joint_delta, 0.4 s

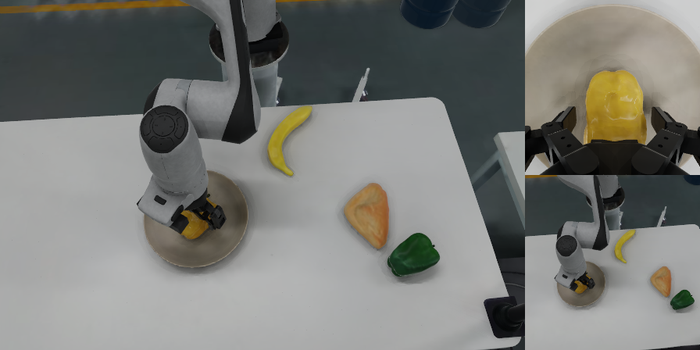R joints -28 32 7 -113 -7 145 -19, 571 -216 34, 0 0 -100, -67 -74 0, 85. Camera 930 -149 859, -46 10 -88, 19 98 1

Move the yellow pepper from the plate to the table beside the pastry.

R497456504499512455491500
